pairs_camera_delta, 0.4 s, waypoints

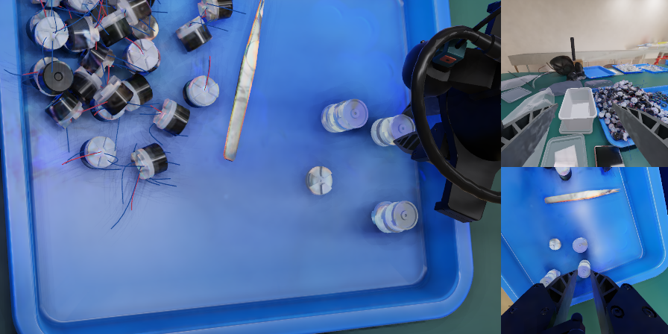R 110 -27 822, -44 9 90, 29 -93 23, 18. L -235 -157 491, -5 -93 36, 89 12 44, 83. Camera 726, 43 -9 -90

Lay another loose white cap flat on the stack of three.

R: position x=+0 y=+0 z=+3 rotation rx=+0.2 ry=+0.0 rz=-0.3 grip=-5
